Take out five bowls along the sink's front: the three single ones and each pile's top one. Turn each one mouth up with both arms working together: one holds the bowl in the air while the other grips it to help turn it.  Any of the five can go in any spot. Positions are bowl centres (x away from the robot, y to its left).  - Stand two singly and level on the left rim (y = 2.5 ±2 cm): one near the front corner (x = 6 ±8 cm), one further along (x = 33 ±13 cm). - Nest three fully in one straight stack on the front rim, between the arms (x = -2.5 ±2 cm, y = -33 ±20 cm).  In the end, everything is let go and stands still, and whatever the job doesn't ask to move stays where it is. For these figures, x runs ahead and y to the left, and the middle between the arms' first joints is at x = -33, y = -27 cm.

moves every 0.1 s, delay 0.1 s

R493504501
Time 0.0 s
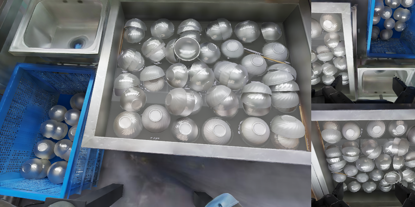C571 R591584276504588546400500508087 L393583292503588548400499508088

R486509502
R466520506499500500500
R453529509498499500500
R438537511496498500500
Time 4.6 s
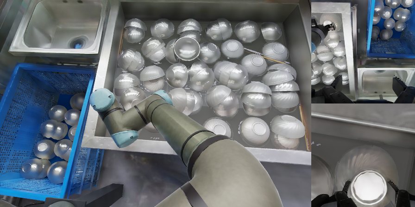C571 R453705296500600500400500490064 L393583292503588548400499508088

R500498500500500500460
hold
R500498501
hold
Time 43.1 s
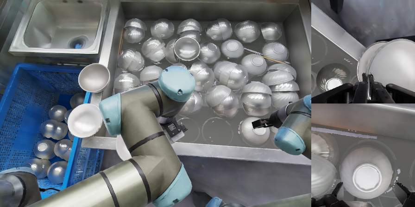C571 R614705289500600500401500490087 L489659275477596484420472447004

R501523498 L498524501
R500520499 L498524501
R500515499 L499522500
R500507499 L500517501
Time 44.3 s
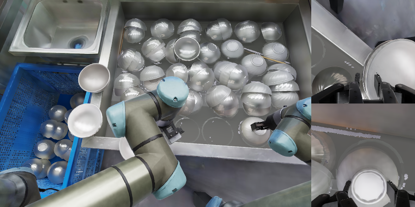C571 R615712288500600500401500490063 L489672275478596483420472447031

hold
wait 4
R500493500 L501495501
R500487500 L502490502
R500468501 L506477506501500499500
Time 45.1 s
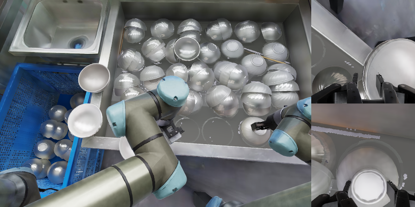C571 R615710288500600500401500490063 L489670276477596482420471447035

R499455501 L508467510
R497434502 L510460515506501489540
R495425503 L510461517510502481540
R487418506499500504490 L509466516514503474540
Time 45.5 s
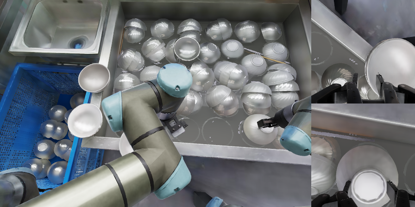C571 R614693288500600500401500490063 L492660280484598487418480447041

R481420508498499508490 L508472514514503473540
R470429513496497518490 L507477512514503472529
R464437515495496526490 L507477513514503472516
R457451519493495533490 L507478513514503473500
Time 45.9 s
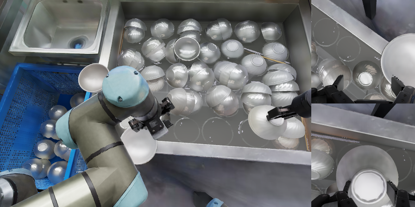C571 R606665291485599496402484488063 L495650285519598505416519450086

R454460518492495535490 L507477513514503473500
R449471520492495537490 L507478513514503473500
R446475521492495537490 L507478514514504472500
R443483522492495536490 L507478515514504472500
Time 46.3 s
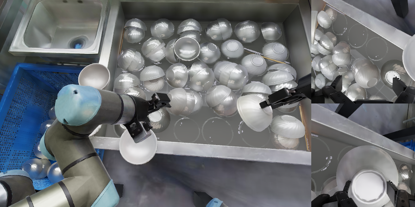C571 R588651297444581484420442487063 L498641290551583521427555459088

R442487521492494536490 L508479515514503473500
R440491521492494536490 L508480515514503473500
R439493521492495536490 L509481514514503473500
R434495521493495533490 L510482516513503474500
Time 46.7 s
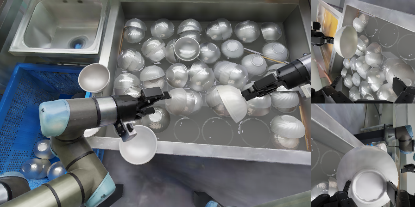C571 R567646305416546472455411490063 L501633296577555531450583475088

R431496521493496531490 L512481517512503475500
R433495520495496522490 L515483519510502479500
R438495518496498515490 L517485518508502484500
R455495512499499507490 L516491513504501492500
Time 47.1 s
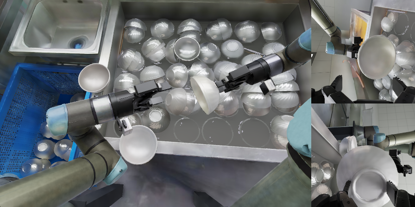C571 R540643312407510465490401497063 L507626303591523535479597491088

R469497508499500504490 L512496509502501496500
R487499504 L506500503
R494500502 L503501501
hold
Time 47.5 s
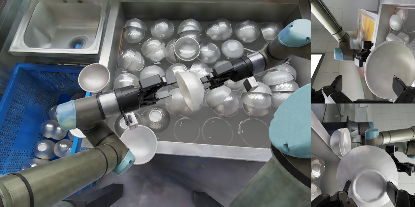C571 R532642314407507465494400498063 L510625306592519534482598493088

hold
hold
L508501501500500500460
L514502504500500500460
L524504508500499500460
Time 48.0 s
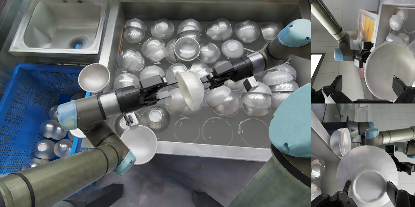C571 R532642314407507465494400498063 L511625306592519534482598493080

L528505510500500500462
L526505509500500500477
L518503507500500500487
L508502503500499500464
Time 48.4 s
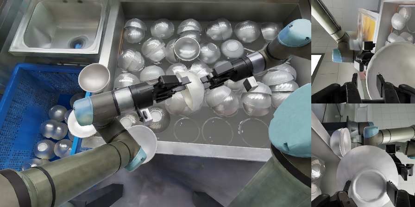C571 R532642314407507465494400498063 L520627309592519534482598493035

L504501502500500500466
L500500501500500500467
L500500500500500500481
hold
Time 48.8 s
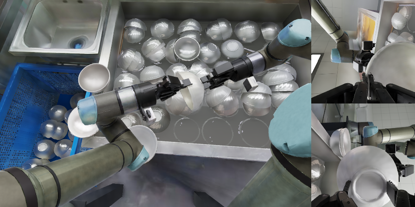C571 R532642314407506465494400498063 L521627310592519534482598493004

hold
hold
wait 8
R500499500500500501490 L501497501499500502496
R500498500499500503490 L502495501499500504496
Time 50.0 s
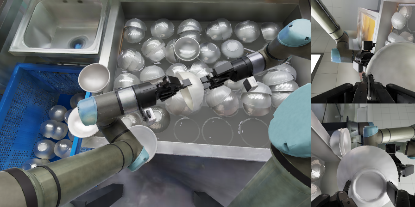C571 R532642314407507465494400498063 L521627310592519535482598493005

R500496500498500507490 L504491502498500507496
R500495500496500511490 L506489503497500510496
R501493500495500514490 L509486504495500513496
R502492500495500516490 L511485504495500515496
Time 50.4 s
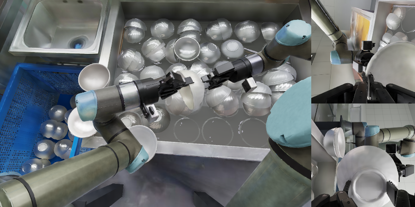C571 R532641314406496465503400502063 L523625310589530534472595489005

R502492501495500515525 L511485504495500515496
R502492501495500514525 L510487504495500514496
R508495503497500508525 L491488495495499512496
R513498504499500503519 L474490485495499511496
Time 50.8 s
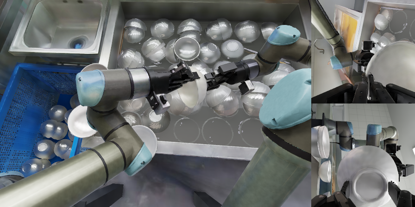C571 R533638315409477466521403508075 L526620311582548531455588483004

R530500510500500500506 L465495476490497520496
R543500515 L470501475485496530496
R550499518 L476506475482494537496
R547499517 L478511476482494537496
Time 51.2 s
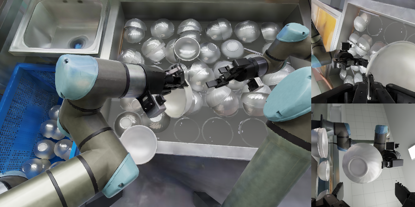C571 R546638320409476466523403509087 L514619302559578523430563466004

R534499512 L479517476482494536496
R524500508 L478520475482495536496
R510500503 L477528474482495536496
R505500502 L477531473482494537496
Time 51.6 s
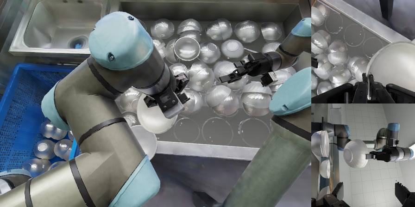C571 R555638323409476466523403509087 L507625294522597507415523452004

L471538469484494534496
L466542465485495531496
L464547464490497519496
L468548466495499509496
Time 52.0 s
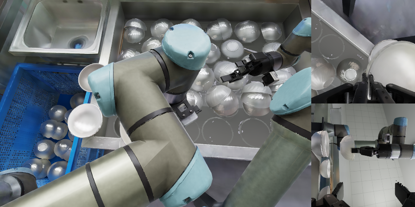C571 R556638324409476466523403509087 L496639283481597487419477447004

L480539478
L491527489
L499513498
L499507498
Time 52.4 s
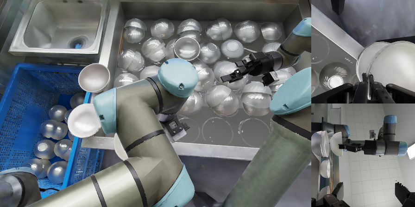C571 R556638324409476466523403509087 L490652275477596485420473447004

hold
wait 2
L499507499
L499512499
L499521498
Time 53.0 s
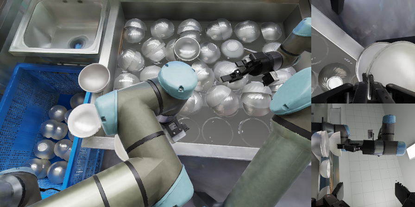C571 R556638324409476466523403509087 L490653275477596485420473447004

L499525498
L499527498
L499524499
L500518500
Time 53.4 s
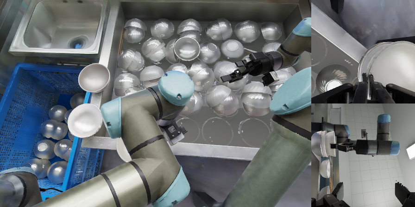C571 R556638324409476466523403509087 L490662275477596485420473447004

L500514500
L500509500
L499507499
L499503500500500500530
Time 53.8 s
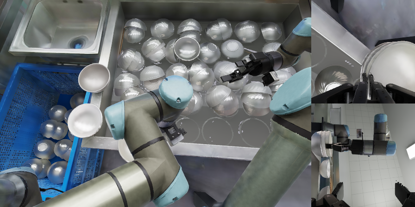C571 R556638324409476466523403509087 L490666275477596485420473447004

L499501500500500500530
L499500500500500500530
L499500500500500500519
L499500500500500500506
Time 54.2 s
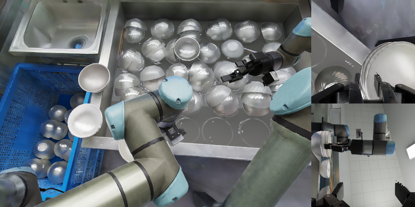C571 R556638324409476466523403509087 L490667275477596485420473447031

hold
hold
L501493501
L503486502
L509466505500500500540
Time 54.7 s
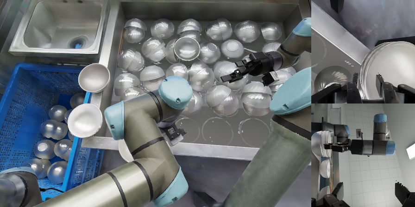C571 R556638324409476466523403509087 L490666275477596485420473447034

L512452508500500500540
L514444509500500500540
L513447509500500500540
L509461507500500500529
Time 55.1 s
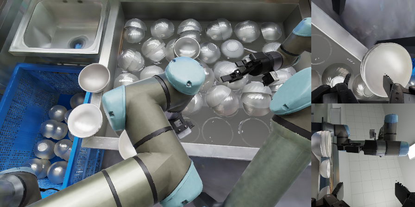C571 R556638324409476466523403509087 L494649277477596485420472447065

L506473505500500500516
L502489502
L502495501
hold
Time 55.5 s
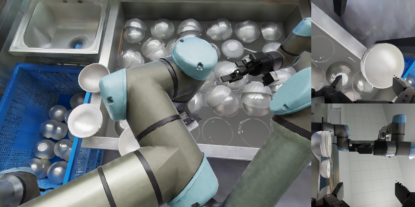C571 R556638324409476466523403509087 L496641279477596484420472447088

hold
hold
hold
hold
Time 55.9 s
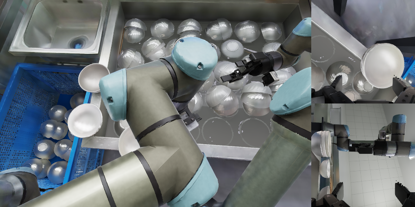C571 R556638324409476466523403509087 L496640279477596485420472447088

hold
hold
hold
hold
